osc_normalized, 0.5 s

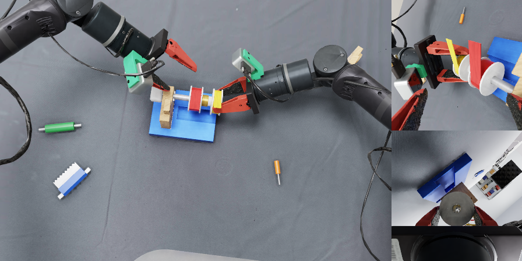R 465 16 68, -26 90 -34, -77 1 64, 54. L 488 102 143, -27 -76 -59, -33 65 -68, 74. Camera 206 41 921, 22 2 -97, 9 -100 0

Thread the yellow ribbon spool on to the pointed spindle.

[-0.002, 0.032, 0.002, 0.000, 0.000, 0.000, 0.74, 0.000, 0.000, 0.000, 0.000, 0.000, 0.000, -0.52]
